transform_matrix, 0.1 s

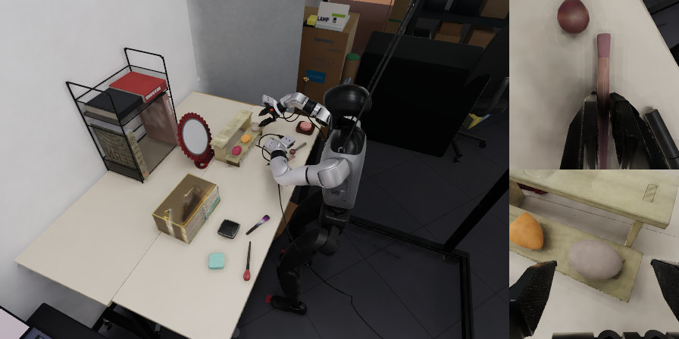R 406 -259 107, 74 28 -61, 35 -94 -1, 82. L 230 -119 21, -26 -50 -83, -90 44 1, 10. Camera -14 859 974, 26 -65 -71, -93 -37 0
right matrix: 0.576 0.349 0.740 0.406 0.204 -0.937 0.283 -0.259 0.792 -0.012 -0.610 0.107; gripper: 0.082
left matrix: -0.360 -0.897 -0.257 0.230 -0.746 0.442 -0.498 -0.119 0.561 0.012 -0.828 0.021; gripper: 0.010

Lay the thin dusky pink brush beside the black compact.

right matrix: 0.575 0.350 0.739 0.406 0.205 -0.937 0.284 -0.259 0.792 -0.011 -0.611 0.107
left matrix: -0.244 -0.952 -0.184 0.232 -0.776 0.305 -0.552 -0.094 0.581 0.008 -0.814 0.036; gripper: 0.000
